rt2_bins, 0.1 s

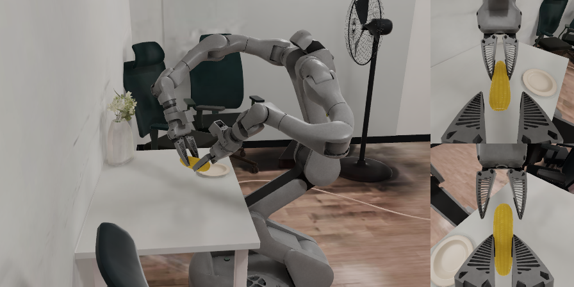R 462 56 122, -32 39 -86, 77 64 0, 43. L 414 105 123, 45 -55 -70, -78 -63 0, 94. Camera 566 1778 829, -11 -93 -34, -99 12 0

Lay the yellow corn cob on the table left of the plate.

0 128 129 129 128 128 129 255 129 127 126 128 128 128 53
